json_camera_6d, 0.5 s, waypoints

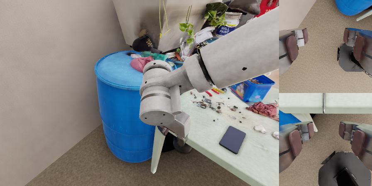R 163 215 649, 28 59 76, 70 41 -58, 75. L -511 134 349, 2 62 78, 100 -1 -1, 102. Base. Camera 578, 0 -83 -56
{"right": {"position": [0.163, 0.215, 0.649], "rotation": [0.654, -0.694, 0.302, 0.704, 0.411, -0.579], "gripper": 0.075}, "left": {"position": [-0.511, 0.134, 0.349], "rotation": [-0.005, -0.783, 0.622, 1.000, -0.015, -0.010], "gripper": 0.102}, "base": [0.000, 0.000, 0.000]}

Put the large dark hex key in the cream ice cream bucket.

{"right": {"position": [0.183, 0.204, 0.675], "rotation": [0.591, -0.792, 0.150, 0.701, 0.412, -0.582], "gripper": 0.076}, "left": {"position": [-0.511, 0.134, 0.349], "rotation": [-0.006, -0.784, 0.621, 1.000, -0.015, -0.010], "gripper": 0.102}, "base": [0.000, 0.000, 0.000]}
